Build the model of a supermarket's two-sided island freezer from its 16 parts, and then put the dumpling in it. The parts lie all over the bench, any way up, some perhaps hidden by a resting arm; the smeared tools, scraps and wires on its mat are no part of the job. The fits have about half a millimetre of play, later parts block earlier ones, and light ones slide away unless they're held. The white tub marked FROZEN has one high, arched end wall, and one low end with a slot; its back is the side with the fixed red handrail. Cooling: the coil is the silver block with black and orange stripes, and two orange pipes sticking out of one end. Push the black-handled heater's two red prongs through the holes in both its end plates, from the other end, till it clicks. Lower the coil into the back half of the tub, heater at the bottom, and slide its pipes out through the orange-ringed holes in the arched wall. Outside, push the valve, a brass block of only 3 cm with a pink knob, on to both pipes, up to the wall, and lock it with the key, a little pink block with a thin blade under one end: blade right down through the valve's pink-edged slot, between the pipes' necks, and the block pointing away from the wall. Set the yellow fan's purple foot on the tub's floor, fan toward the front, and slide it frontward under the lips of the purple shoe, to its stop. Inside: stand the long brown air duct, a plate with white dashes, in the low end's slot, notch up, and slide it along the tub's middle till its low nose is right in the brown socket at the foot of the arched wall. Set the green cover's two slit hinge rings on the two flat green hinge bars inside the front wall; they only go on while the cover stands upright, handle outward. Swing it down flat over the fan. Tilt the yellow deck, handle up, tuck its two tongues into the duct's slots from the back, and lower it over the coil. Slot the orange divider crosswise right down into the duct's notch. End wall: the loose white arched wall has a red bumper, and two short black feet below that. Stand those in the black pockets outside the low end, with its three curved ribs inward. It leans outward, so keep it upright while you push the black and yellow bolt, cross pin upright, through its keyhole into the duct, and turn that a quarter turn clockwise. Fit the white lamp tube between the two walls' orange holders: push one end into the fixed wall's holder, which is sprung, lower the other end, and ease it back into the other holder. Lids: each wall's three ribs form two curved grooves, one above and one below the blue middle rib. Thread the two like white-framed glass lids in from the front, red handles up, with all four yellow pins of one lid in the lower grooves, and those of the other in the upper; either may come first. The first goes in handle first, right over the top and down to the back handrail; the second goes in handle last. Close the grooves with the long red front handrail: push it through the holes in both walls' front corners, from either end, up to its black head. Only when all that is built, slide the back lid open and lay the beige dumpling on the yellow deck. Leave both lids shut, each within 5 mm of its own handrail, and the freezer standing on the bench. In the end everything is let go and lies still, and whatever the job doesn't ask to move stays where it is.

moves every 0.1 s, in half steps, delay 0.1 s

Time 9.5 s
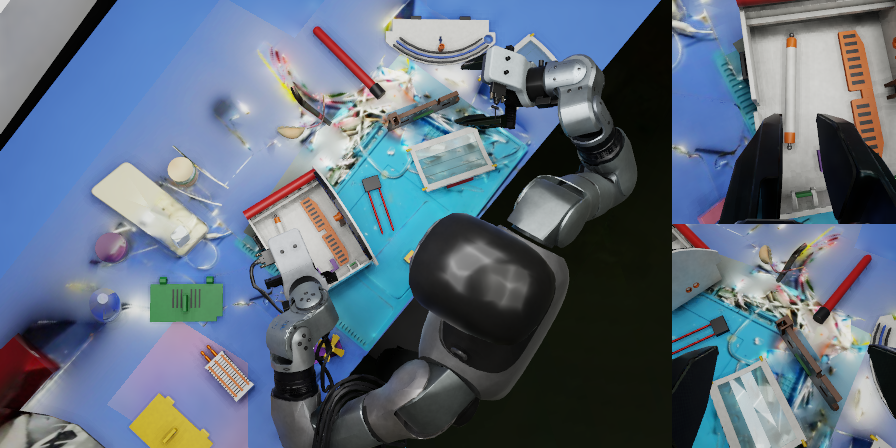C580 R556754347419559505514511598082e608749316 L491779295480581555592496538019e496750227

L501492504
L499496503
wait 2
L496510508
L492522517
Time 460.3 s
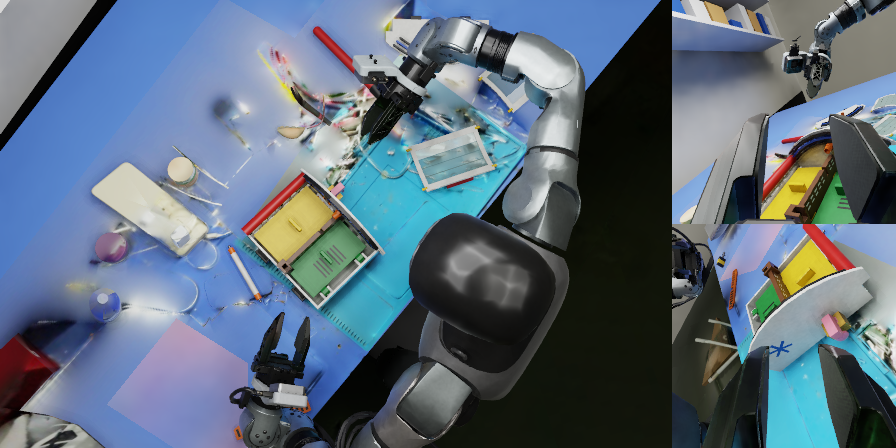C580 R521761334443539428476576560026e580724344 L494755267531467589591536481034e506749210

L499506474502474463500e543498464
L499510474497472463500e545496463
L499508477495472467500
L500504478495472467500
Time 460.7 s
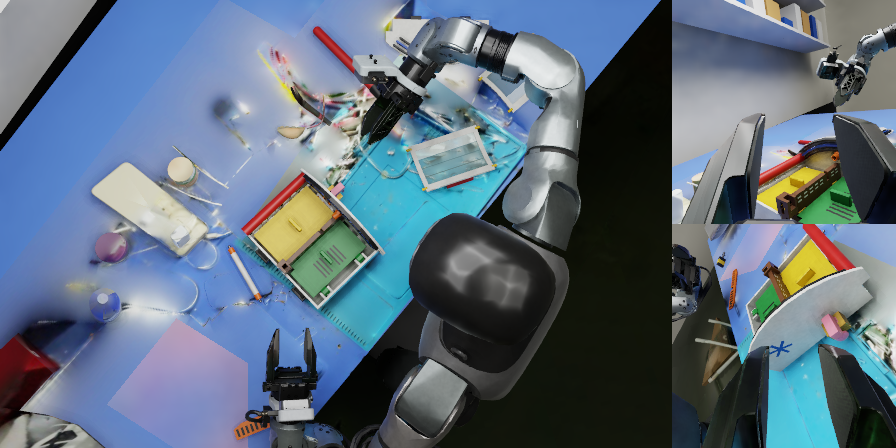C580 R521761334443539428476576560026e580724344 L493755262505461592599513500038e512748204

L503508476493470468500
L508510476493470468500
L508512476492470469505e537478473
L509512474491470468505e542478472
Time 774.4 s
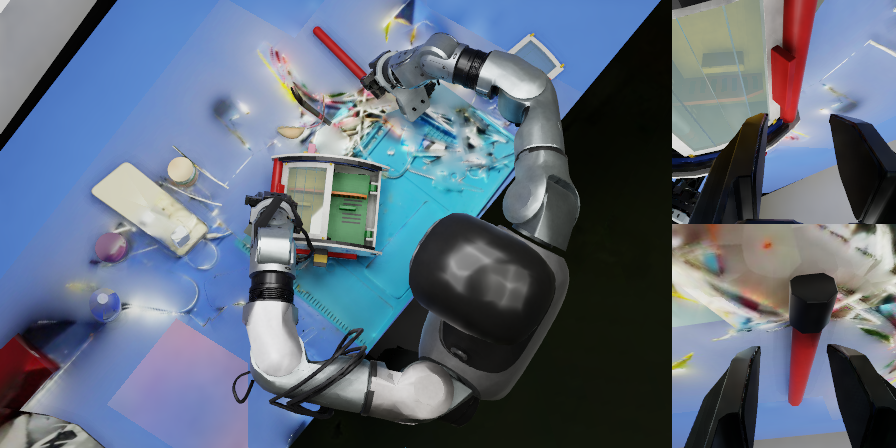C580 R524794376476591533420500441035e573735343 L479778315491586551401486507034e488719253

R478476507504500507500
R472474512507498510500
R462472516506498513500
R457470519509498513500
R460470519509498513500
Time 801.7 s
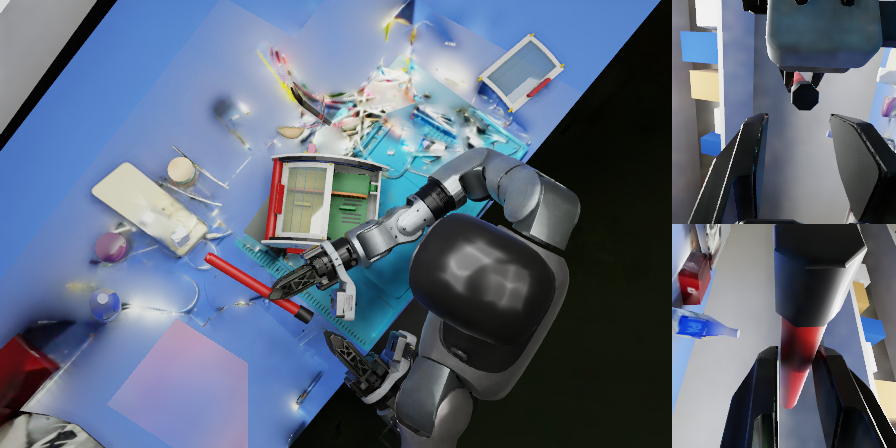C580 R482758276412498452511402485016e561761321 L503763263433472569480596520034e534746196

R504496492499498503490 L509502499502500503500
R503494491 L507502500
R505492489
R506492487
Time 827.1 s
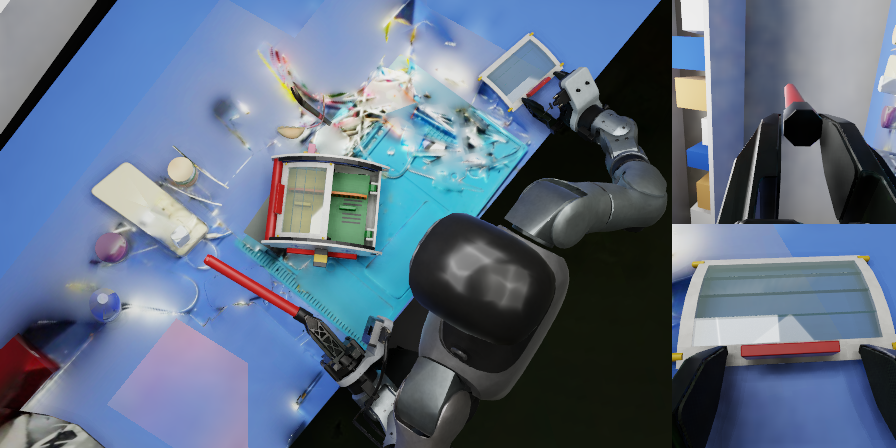C580 R599800368440548564576509564072e615746307 L494762270435475572483597518020e528747197

R493504497
R493504497
R493504497
R493504497
R495504496
R495504496
R495504496
R495504496
R496504498
R496504498
R496504498
R496504498
R494504499
R494504499
R494504499
R496504498
R496504498
R493504497
R493504497499496498460
R496504498499496498460
R496504498499496498460
R496502498500498500460
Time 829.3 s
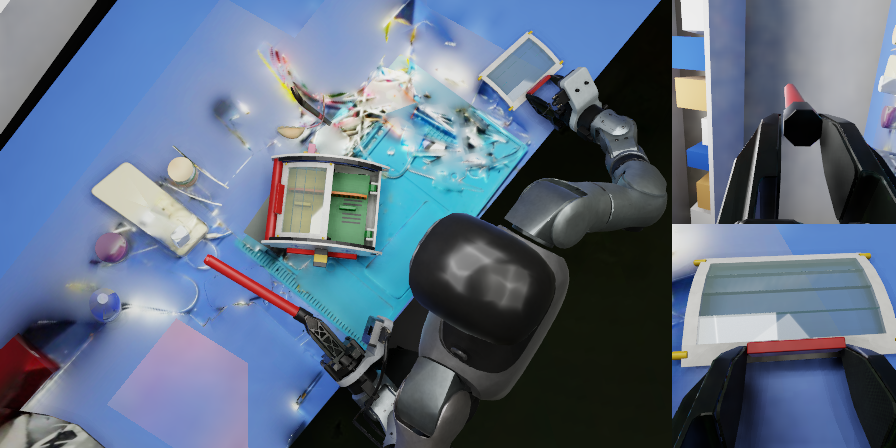C580 R599800368440548564576508565050e615746307 L494762270435475572483597518020e528747197

R494502499500498500460
R494502499500498500460
R502492496
R506482494500502500490
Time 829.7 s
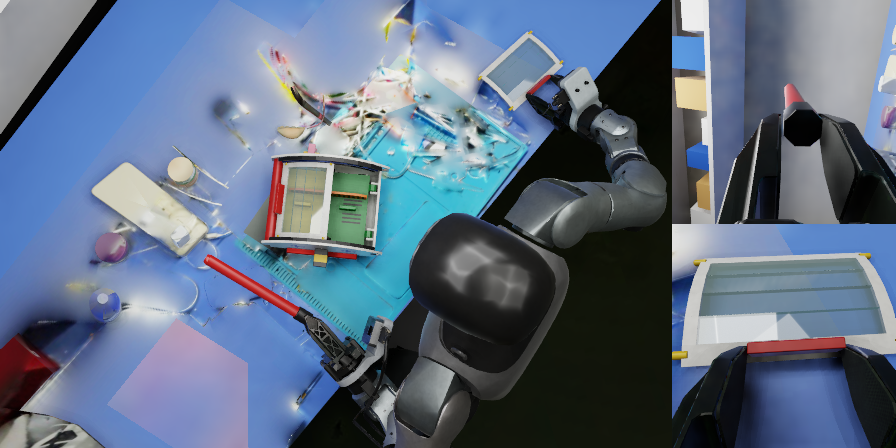C580 R599800367440549564576508565050e615745307 L494762270435475572483597518020e528747197

R505482497
R500476500
R501470502
R501462502
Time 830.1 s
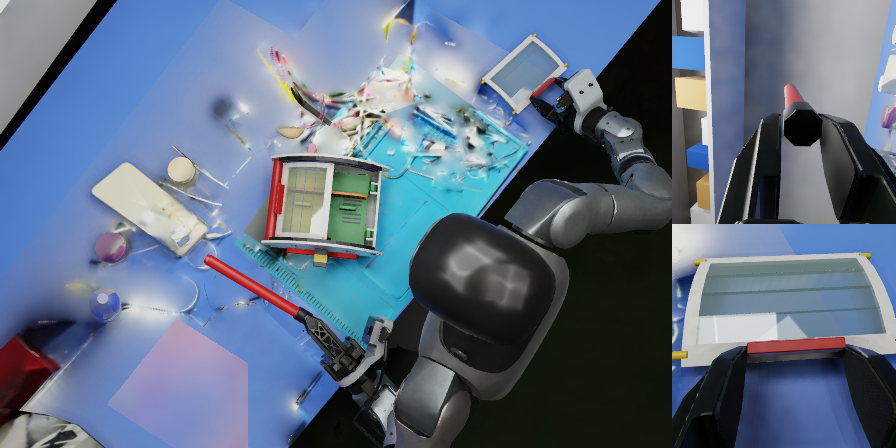C580 R600798365441550563576508565050e617742305 L494762270435475572483597518020e528747197

R496460505
R494458506
R493460507
R494470509
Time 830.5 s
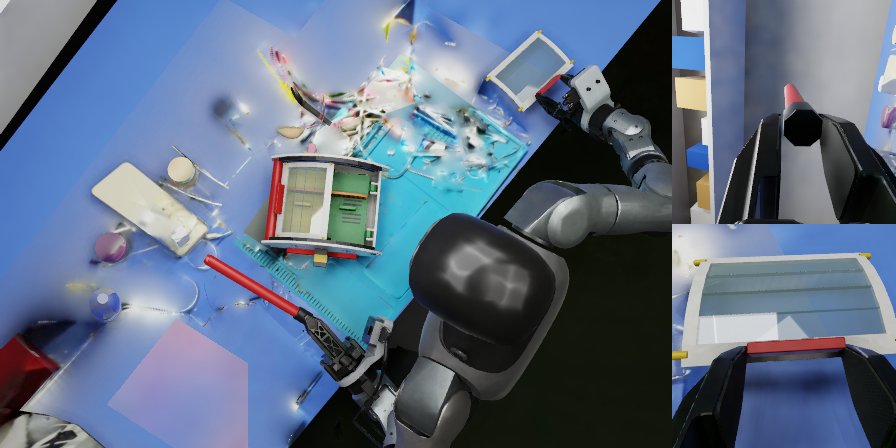C580 R601792365441550563576508565050e620737303 L494762270435475572483597518020e528747197

R494470509
R497466507
R499458506
R494458506
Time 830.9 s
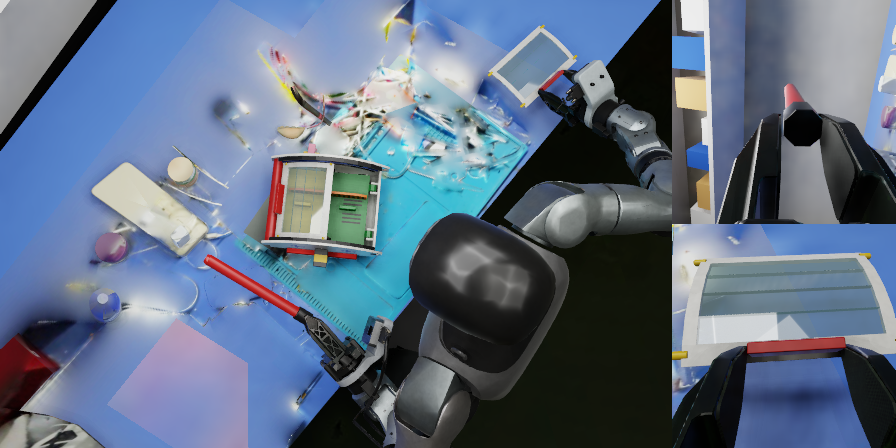C580 R601788365441550563576508565050e621733303 L494762270435475572483597518020e528747197

R496468508
R496468508
R498464508
R497460507
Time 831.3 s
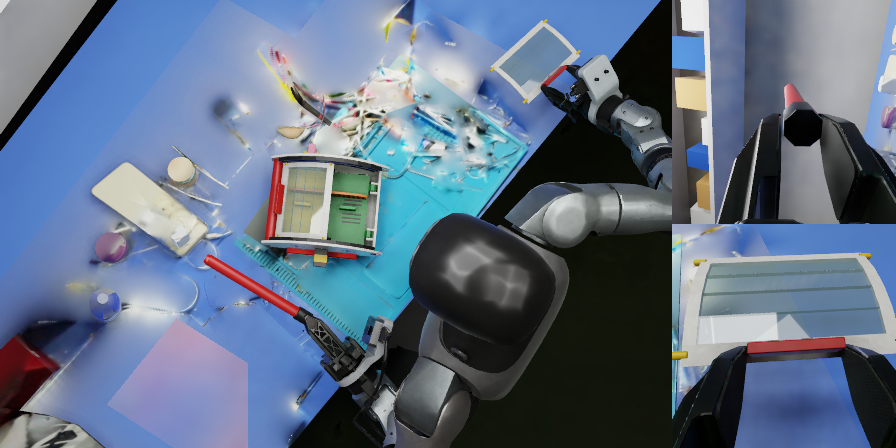C580 R601783365441550563576508565050e622728302 L494762270435475572483597518020e528747197

R497458507
R497468507
R496480508
R497490507
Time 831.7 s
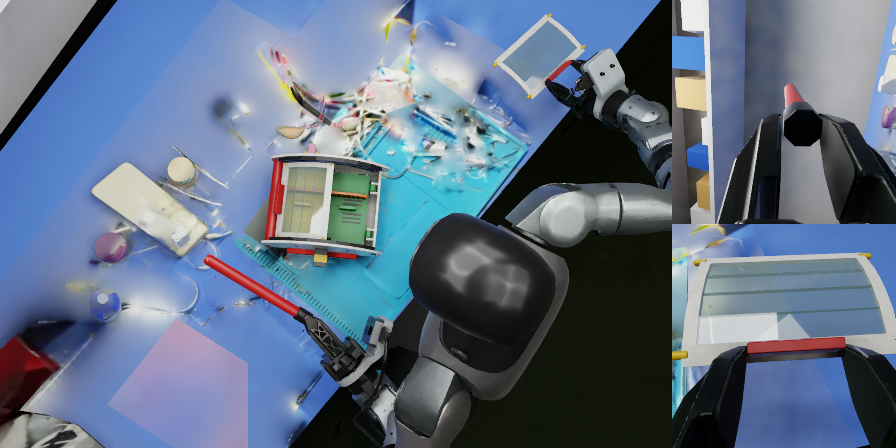C580 R600778365441550563576508565050e623724301 L494762270435475572483597518020e528747197

R502492506
R502492506
R502492506
R502492506
R502492506
R501494504
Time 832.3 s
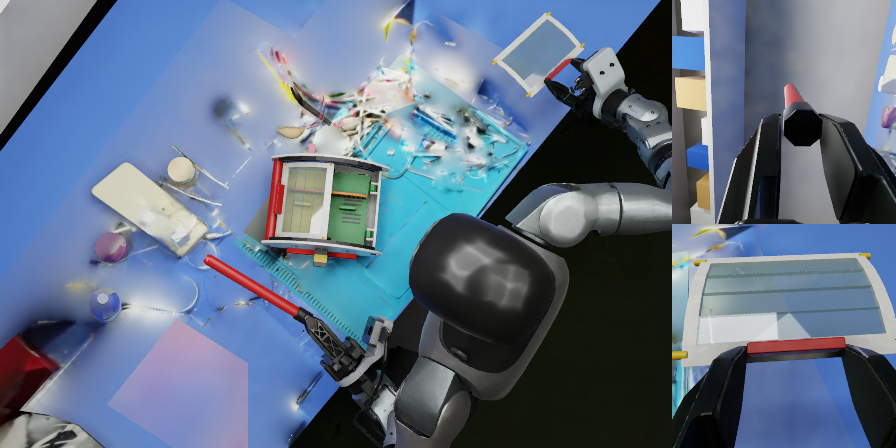C580 R600777365441549563576508565050e623724301 L494762270435475572483597518020e528747197

hold
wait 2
L500470500
L500440500
L500446500
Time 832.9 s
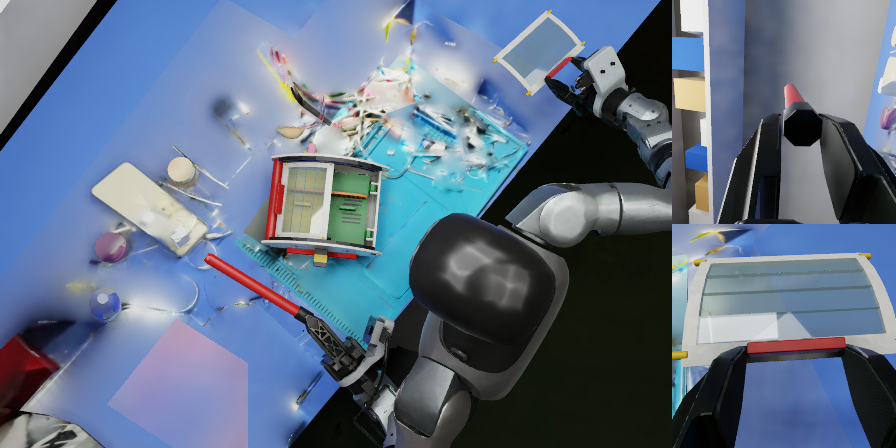C580 R600777366441549564576508564050e623724301 L495760270435476572484597518020e528746197

L497468499
L497492499
hold
hold
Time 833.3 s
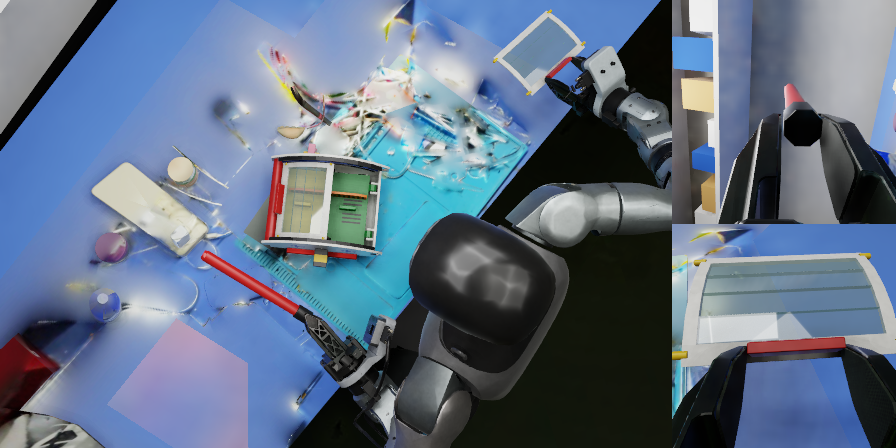C580 R600777366441549564576508564050e623724301 L495754270435475572484597519020e527743196

hold
L497502499501498497490e500500500
L489510498501496490490e506504501
L478524496503490479490e514512503
L469538494505486468490e522518504
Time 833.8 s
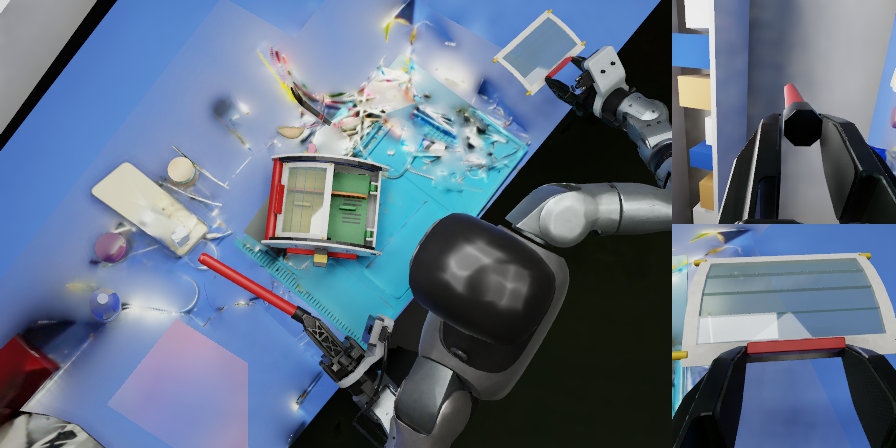C580 R600777366441549564576508564050e623724301 L493755269433477570486597518020e528744196

L467550493507484457490e529524507
L463560491511482447490e534526508
L463566488518480440490e539530512
L466568489526480435490e543532517
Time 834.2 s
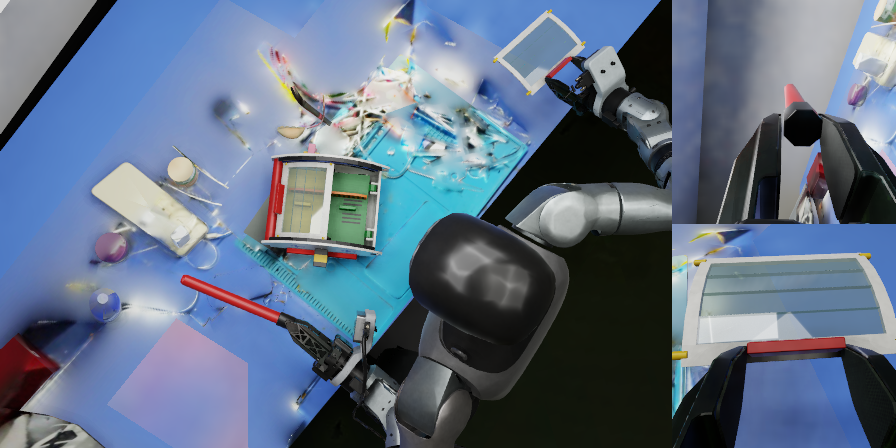C580 R600777366441549564576508564050e623724301 L487764268421493561510597523020e533748197

L472564490534480432490e547530519
L478556493542482433490e547530524
L482546495549482436490e549528527
L485532496557484441490e550524532
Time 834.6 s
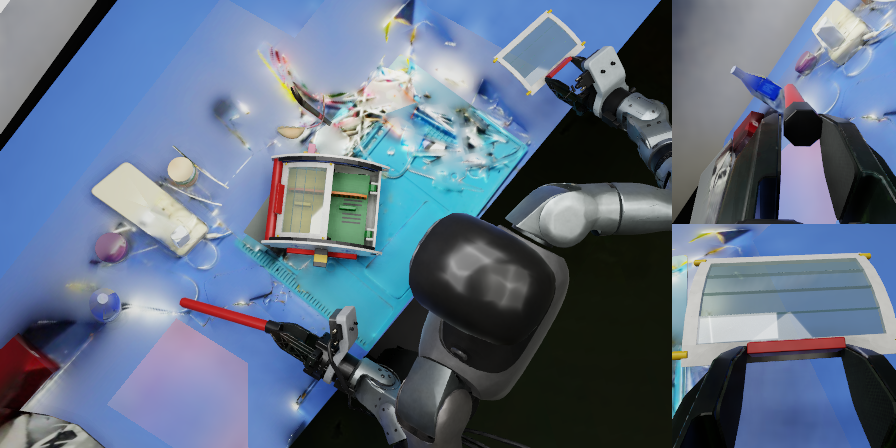C580 R600777366441549564576508564050e623724301 L482774266415516550542579546020e542754201

L487516494564484448490e550520532
L484500491566484458490e547516534
L484486487567484467490e543514536
L483476482565486476490e539510534
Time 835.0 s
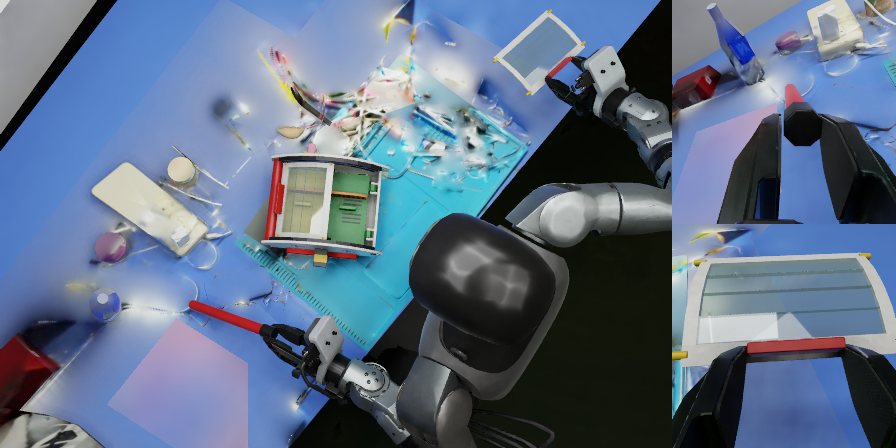C580 R600777366441549564576508564050e623724301 L480777265416524548554546571020e550758207

L484470477561486483490e535508532
L485466474554486491490e529506529
L487468473545486496490e524504525
L489472476535488498490e518502519
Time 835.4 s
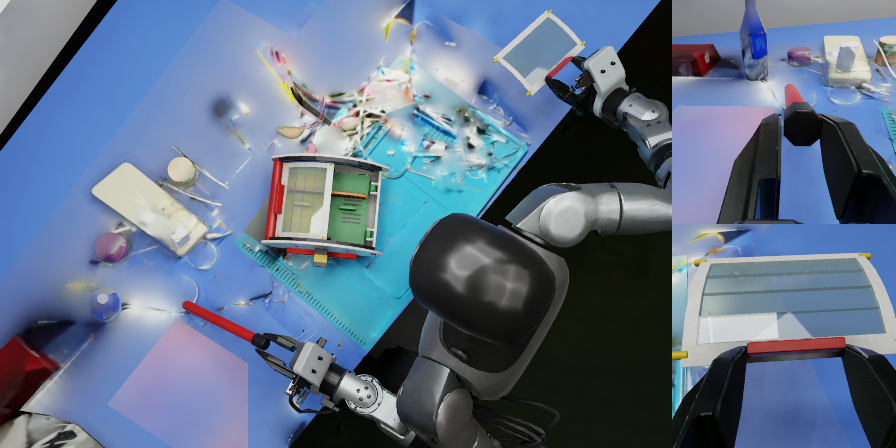C580 R600777366441549564576508564050e623724301 L476772260413517547548508587020e557760213

L494480484524492501490e511500512
L497486492514498500490e506500506
L501490497508500502490
L502494499
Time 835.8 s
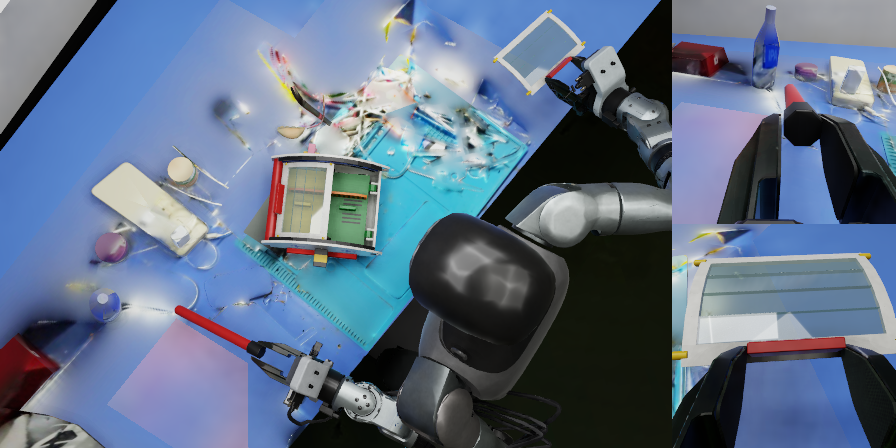C580 R600777366441549564576508564050e623724301 L475769258411512545545498589020e559760215

L501496502
L501494502
L501494502
L501494502
L501494502
L501494502
L501494502
L501494502
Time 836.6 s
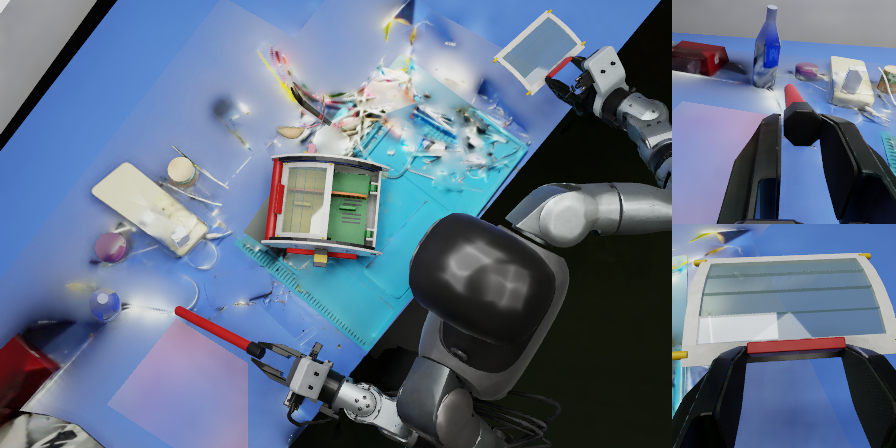C580 R600777366441549564576508564050e623724301 L475769257411513545545497589020e559760216

L501496502
hold
L503496508503504501490e498500497
L507488524502518503490e489498488
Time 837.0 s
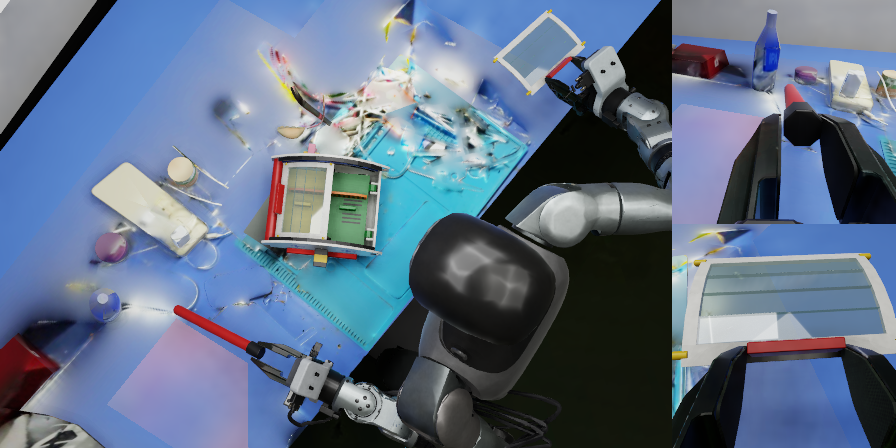C580 R600777366441549564576508564050e623724301 L475768258411511545545496589020e558760215

L515476548504538509490e476496475
L529464569504556514490e463494462
L545454583507570517490e448490455
L568452587505584518490e439486452
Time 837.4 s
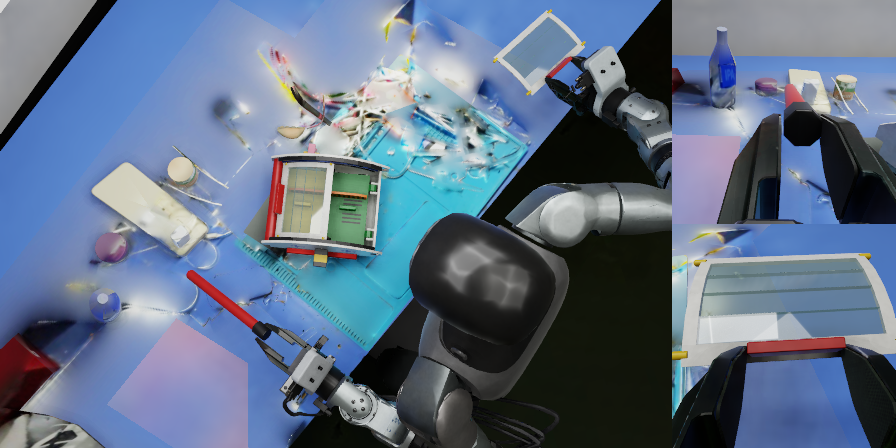C580 R600777366441549564576508564050e623724301 L480764267425506566566498575020e554759211

L588452581505592518490e430480453
L603456568502598518490e424472454
L614460549501600516490e420466459
L618466525498598516490e420460467
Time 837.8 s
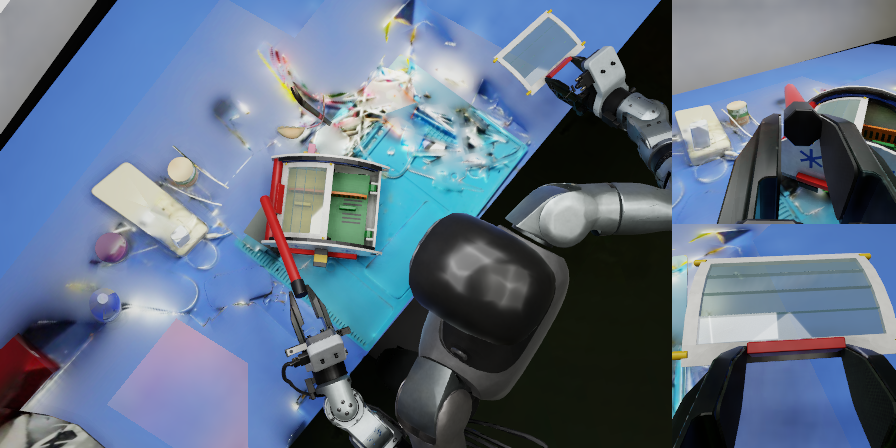C580 R600777366441549564576508564050e623724301 L497757280475499597597507525020e541755202

L612472502496592512490e426454475
L599478487495584511490e430454482
L582482475494572509490e440456489
L564486470494560509490e451460494
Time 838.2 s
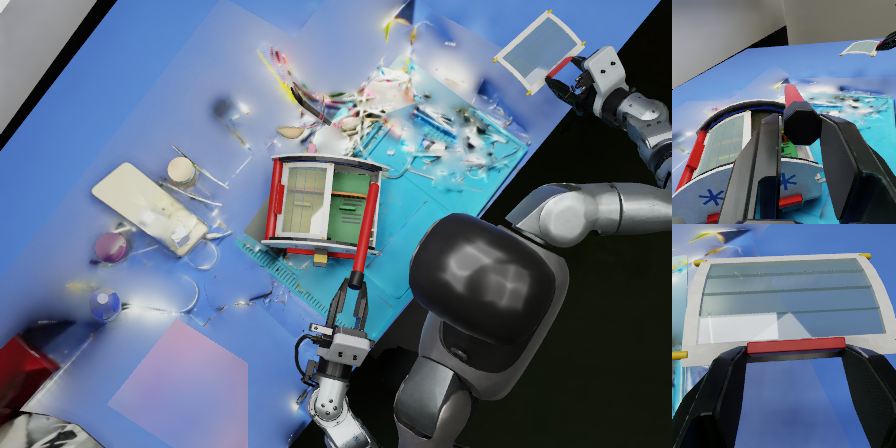C580 R600777366441549564576508564050e623724301 L517753280527503596595514473020e529748197

L544490473494546506490e463468498
L524492482498528504490e476480499
L507496493498512501490e488490501
hold
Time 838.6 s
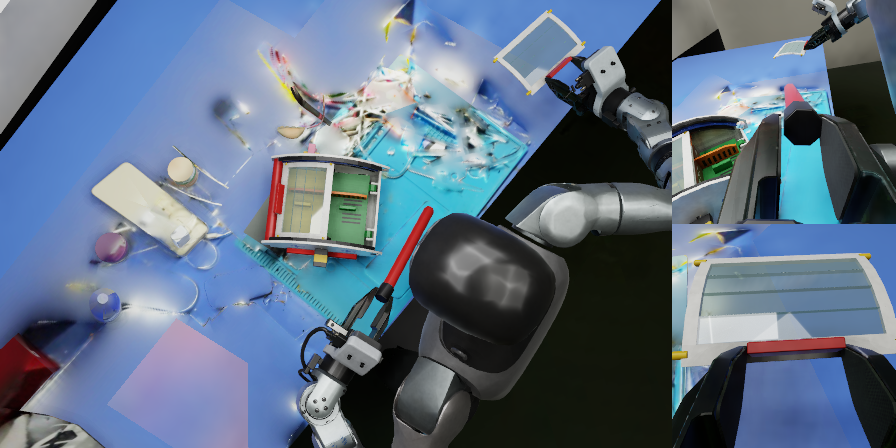C580 R600777366441549564576508564050e623724301 L527752274556508583581516444020e522742196

L496500501
L496500501
L494500499
L496500501
L494500502
L494500502
L494500499
L494500499
L494500502
L494498502
L494500502
L494500502
L490504499497496495490e500500500
L478516496487488477490e508500497
L463536488475476452490e518500495
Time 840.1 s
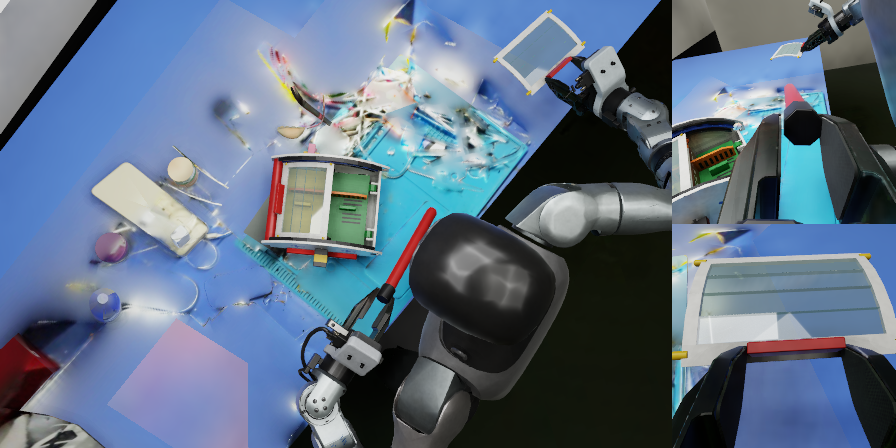C580 R600777366441549564576508564050e623724301 L527752274556507582581513443020e522742196

L453558476463466423490e528500491
L453574462458458401490e537498490
L462582446458454383490e543494488
L475582433463452373490e545492489
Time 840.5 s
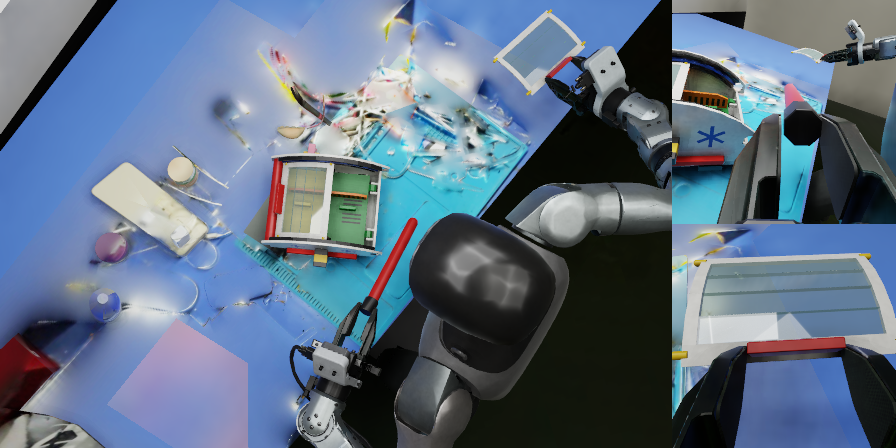C580 R600777366441549564576508564050e623724301 L520761270539501592585462464020e528741195

L486574425472450372490e547488491
L496562421482448375490e546486493
L502548424491448386490e542484494
L503532433498452403490e536484496
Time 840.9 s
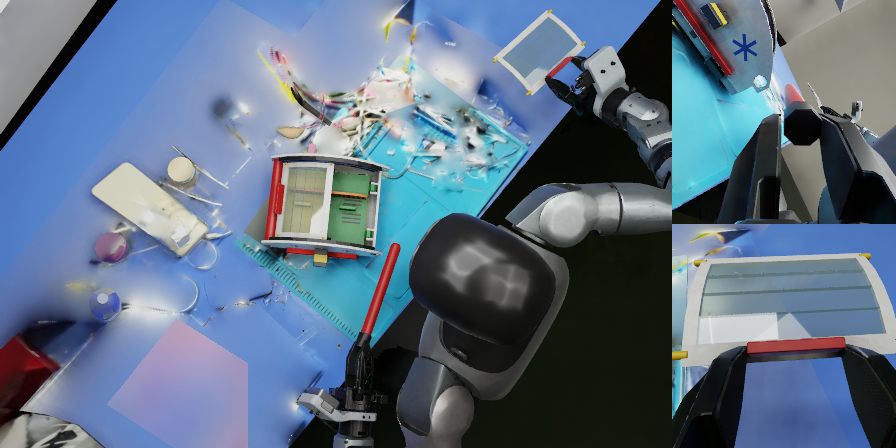C580 R600777366441549564576508564050e623724301 L516773257507498600539408495020e537739193

L504520445502462427490e528486498
L502512463502474453490e518490498
L499506481502488477490e507496500
L499502491501496490490
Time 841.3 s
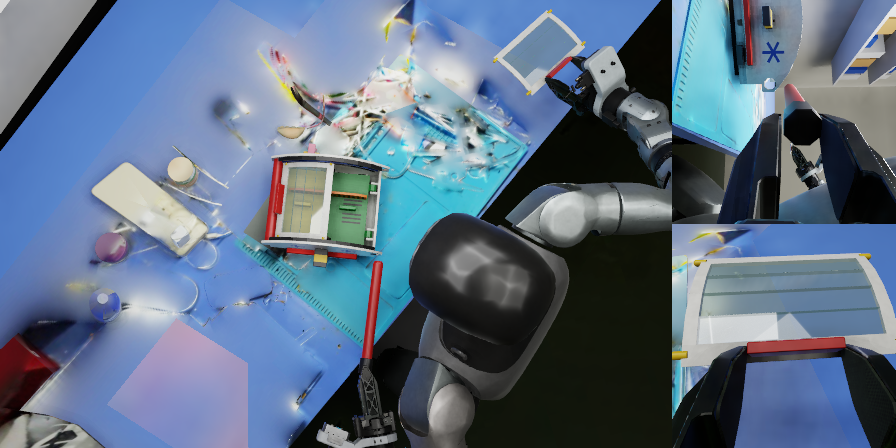C580 R600777366441549564576508564050e623724301 L516777249486499599502400500020e541737193

L501502494500498493490
L501502494
L501502494
L502502496
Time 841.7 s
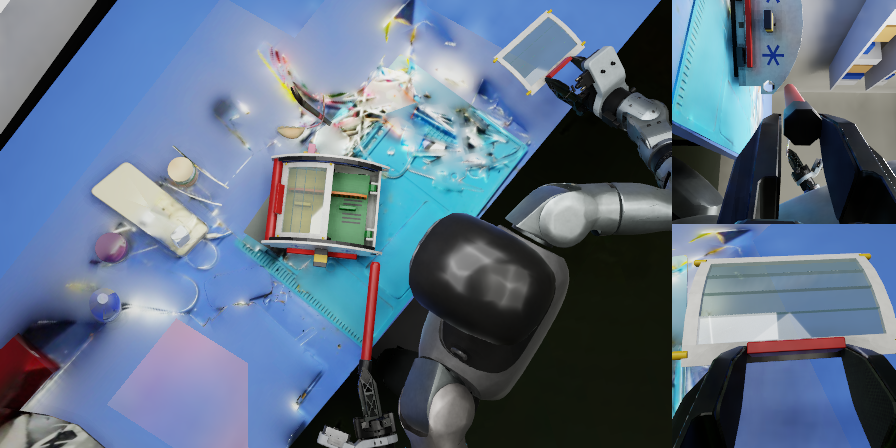C580 R600777366441549564576508564050e623724301 L515777249484499599499400499020e542737193

L502502496
L502500496
L502502496
L502502496
L502500496
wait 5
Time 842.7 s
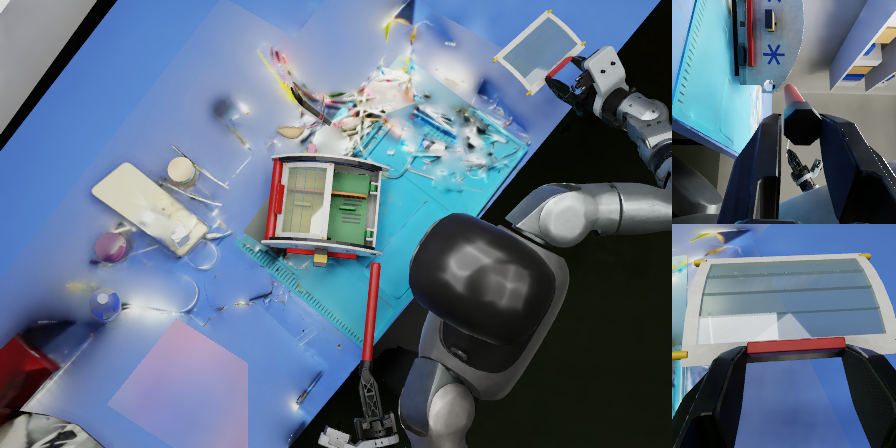C580 R600777366441549564576508564050e623724301 L515777248484500599498400499020e542737193

hold
L499514498
L499526498
L502534499
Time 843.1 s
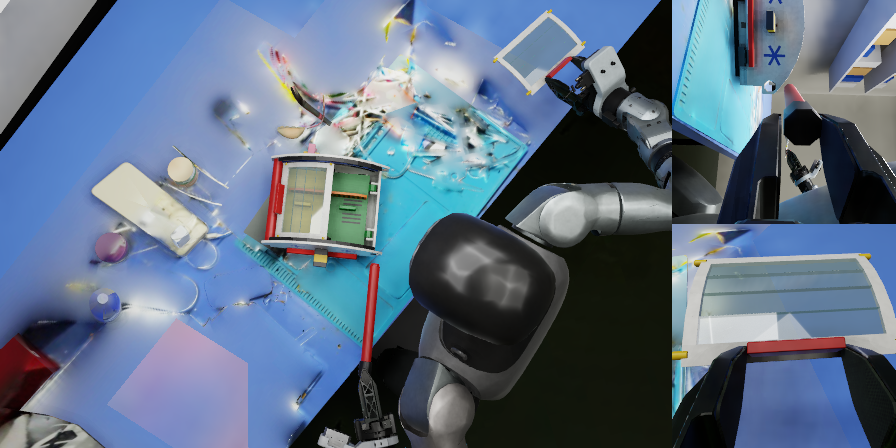C580 R600777366441549564576508564050e623724301 L515778248483499599498400499020e542738193

L506538498
L506538498
L506526498
R500488500 L506514498
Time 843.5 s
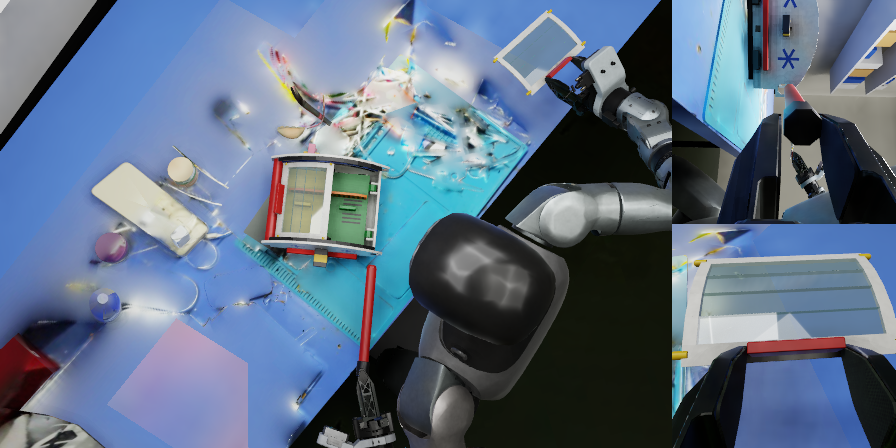C580 R600777366441549564576508564050e623723301 L515783248483499598497400499020e541742194

R500478500 L504504502
R498472501 L502502503
R497472502
R497474502
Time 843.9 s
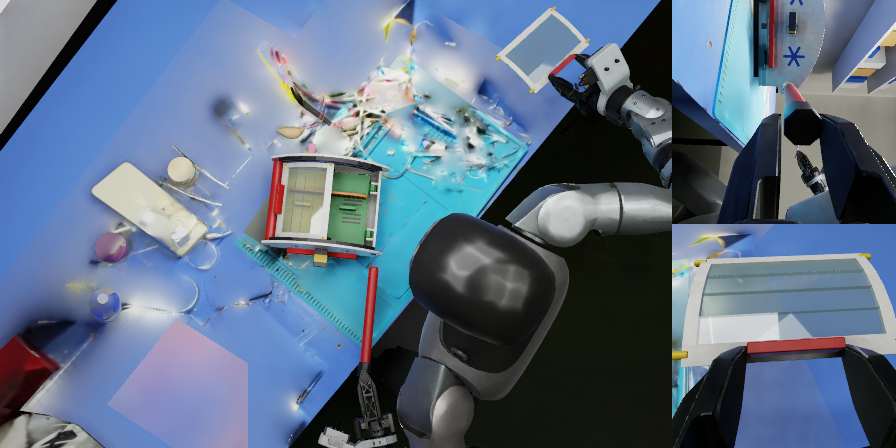C580 R601773366441549564576507564050e623720301 L515784248483500599497400499020e541743195

R494476502
R496482501
R497484502
R498484501
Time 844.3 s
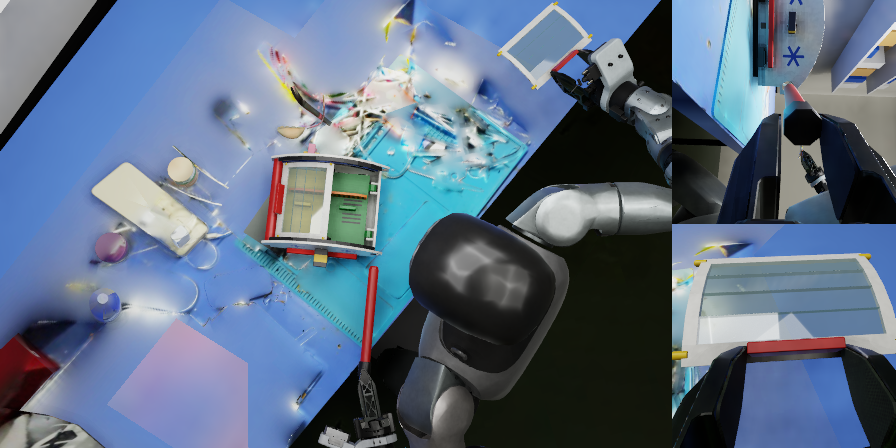C580 R601770366441549564576507564050e623718300 L515784248483500599497400499020e541743195

R498484501
R498486501
R498486501
R500488500
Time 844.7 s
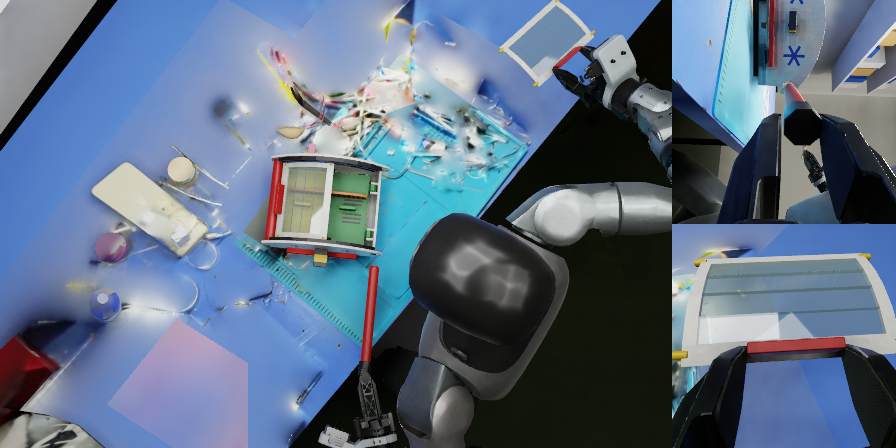C580 R601767366441549565576507564050e623715300 L515785248483500599497400499020e541743195

R498490501
R498490501
R500490500
R500490500
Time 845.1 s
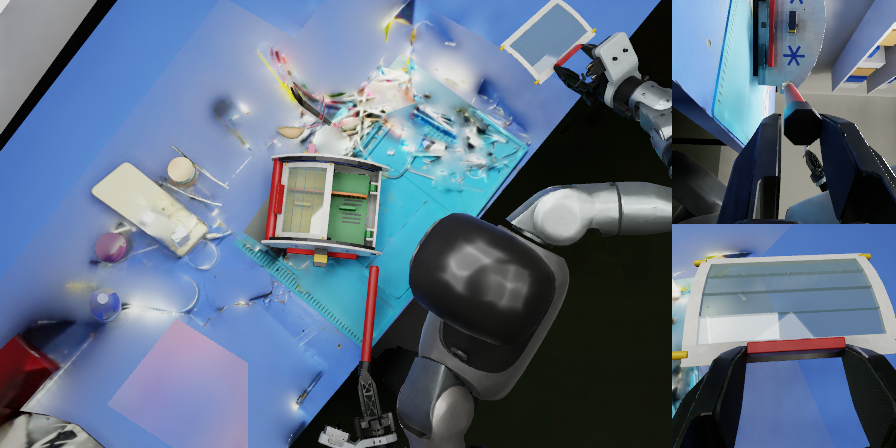C580 R601765366441549565576507564050e623714300 L515785248483500599497400499020e541743195

R500490500
R500490500
R500490500
R500490500
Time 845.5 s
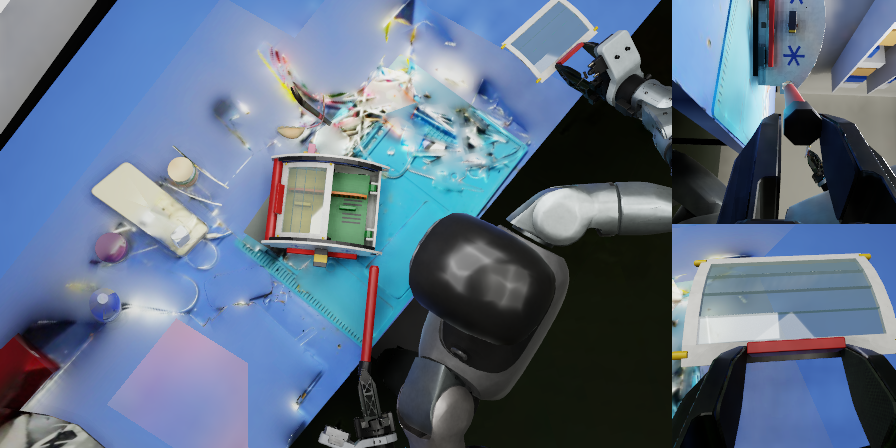C580 R601763366441549565576507564050e622713300 L515785248483500599497400499020e541743195

R500492500
R500492500
R500494500
hold
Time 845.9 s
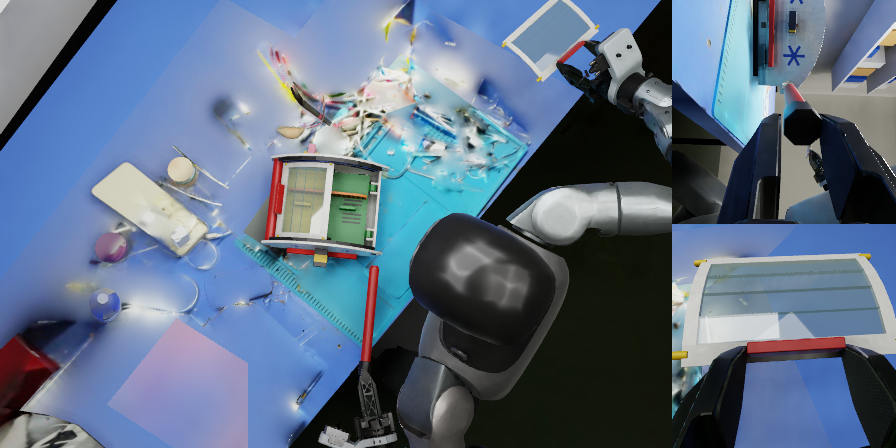C580 R601762366441549565576507564050e622711299 L515785248483500599497400499020e541743195

hold
hold
hold
R502504499e500500500
R503514498501500497490e502508499
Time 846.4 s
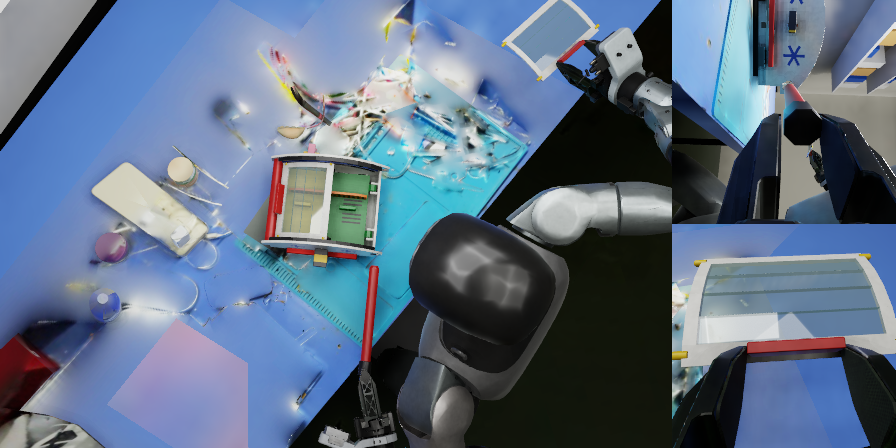C580 R600762366441548565576508564050e622712299 L515785248483500599497400499020e541743195

R506530494503500493490e502516499
R507546488507500488490e503526498
R507562481507498486490e503536498
R497572473507494486490e503544498
